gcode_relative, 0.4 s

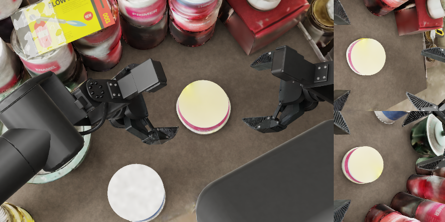R 320 -160 145, 37 55 -75, 83 -56 0, 108. L 356 -17 142, -6 -65 -76, -100 8 1, 108. Camera 105 100 1107, 24 -10 -96, -40 -92 0

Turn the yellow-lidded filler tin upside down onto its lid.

T1 G91 G1 X-2.3 Y-8.4 Z15.7 A-0.1 B0.1 C0.0 S108.0
T2 G91 G1 X3.3 Y8.1 Z15.8 A0.0 B0.0 C0.2 S107.7
